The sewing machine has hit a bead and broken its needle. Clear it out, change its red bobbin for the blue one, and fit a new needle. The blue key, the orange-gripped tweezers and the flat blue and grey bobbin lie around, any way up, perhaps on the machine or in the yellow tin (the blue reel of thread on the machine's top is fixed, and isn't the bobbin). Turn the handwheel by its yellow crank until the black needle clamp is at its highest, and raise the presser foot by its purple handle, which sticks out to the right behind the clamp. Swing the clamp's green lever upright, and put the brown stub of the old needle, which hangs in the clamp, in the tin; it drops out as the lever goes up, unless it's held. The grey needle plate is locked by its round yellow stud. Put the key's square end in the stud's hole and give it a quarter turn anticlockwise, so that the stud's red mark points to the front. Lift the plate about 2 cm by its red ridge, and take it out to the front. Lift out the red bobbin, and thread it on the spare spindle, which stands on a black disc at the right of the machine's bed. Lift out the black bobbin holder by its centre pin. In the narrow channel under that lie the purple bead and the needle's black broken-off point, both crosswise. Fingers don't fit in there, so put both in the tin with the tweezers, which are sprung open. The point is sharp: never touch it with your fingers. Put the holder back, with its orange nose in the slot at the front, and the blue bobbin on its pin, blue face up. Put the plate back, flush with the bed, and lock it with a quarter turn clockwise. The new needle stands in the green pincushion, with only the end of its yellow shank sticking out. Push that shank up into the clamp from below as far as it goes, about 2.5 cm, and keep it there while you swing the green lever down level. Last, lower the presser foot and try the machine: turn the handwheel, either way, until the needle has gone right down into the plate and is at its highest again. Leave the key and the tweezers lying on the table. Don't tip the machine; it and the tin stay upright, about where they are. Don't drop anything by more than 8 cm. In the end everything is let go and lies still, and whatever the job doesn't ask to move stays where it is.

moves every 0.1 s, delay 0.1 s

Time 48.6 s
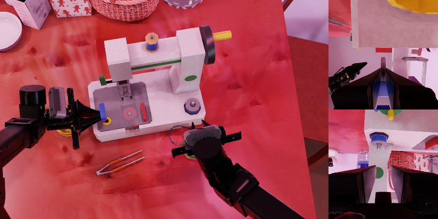C569 R527741336481551584403502477023 L465752345595526517482501598008

R507498499500503501500
R503498500
R502498500
R501497500
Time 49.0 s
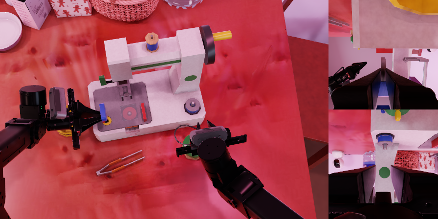C569 R529741335484551584402500481023 L465752344595526517482501598008

R501498499
R501498499
R501497500
R501497500
R501498499
R501498499
R501498499
R501498499
R501498499 L499503501
R501498500 L500506500
L500508500
L499509500499500501493
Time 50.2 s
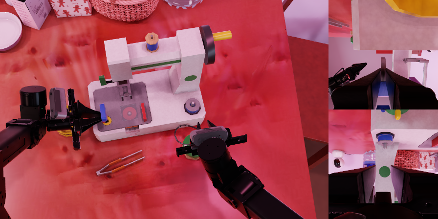C569 R529741335484551585402500481023 L465753344595526517482500598008

L499508500
L500507500
L500506500
L500506500
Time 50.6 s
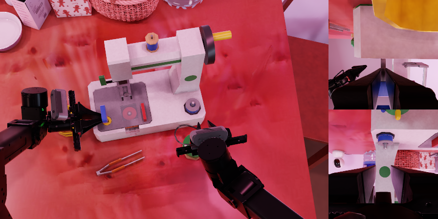C569 R529741335484551585402500481023 L465756344595527517482501598008

L500506500
L500507500
L500507500
L500509500
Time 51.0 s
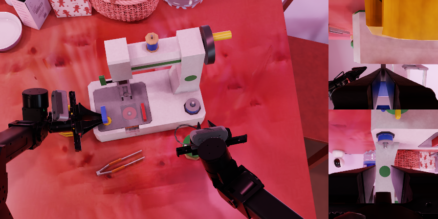C569 R529741335484551585402500481023 L465757344595527517482501598008

L500506500
L500503499
L500502499
hold
